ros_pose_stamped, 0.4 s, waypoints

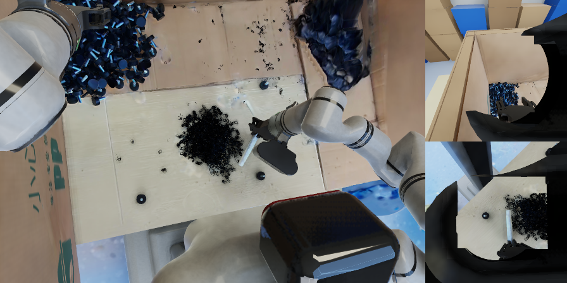R 235 -163 32, 0 0 -100, 67 74 0, 8. L 427 223 372, 56 -9 -82, -14 -99 1, 62. Camera 178 178 857, 6 -25 -97, -16 -96 24
right_pose: {position: {x: 0.2354, y: -0.1634, z: 0.0324}, orientation: {x: -0.360, y: -0.933, z: 0.000, w: 0.000}}
right_gripper: {position: 0.0079}
left_pose: {position: {x: 0.4273, y: 0.2235, z: 0.3721}, orientation: {x: 0.952, y: -0.065, z: 0.299, w: 0.027}}
left_gripper: {position: 0.0620}

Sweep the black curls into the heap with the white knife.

right_pose: {position: {x: 0.2354, y: -0.1632, z: 0.0428}, orientation: {x: -0.359, y: -0.933, z: 0.001, w: -0.001}}
right_gripper: {position: 0.0000}
